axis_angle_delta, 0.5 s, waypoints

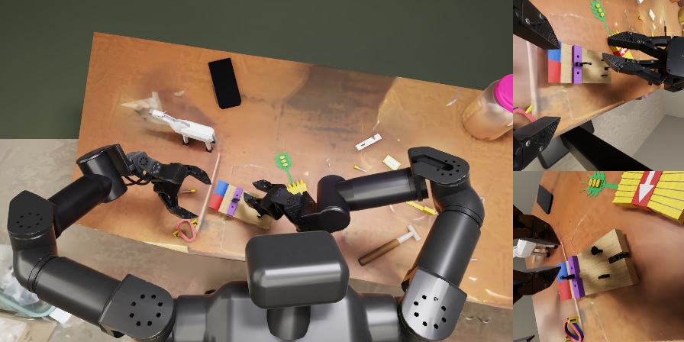R 362 56 109, 44 50 -74, -75 66 0, 35. L 331 195 110, -24 -66 -71, -94 34 0, 99. Camera 13 58 1315, 32 -1 -95, -1 -100 1

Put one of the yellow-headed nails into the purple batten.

right position: 1.9 -6.5 0.5; rotation: -0.07 0.13 -0.99 32.5; gripper: 3.5
left gripper: 10.0
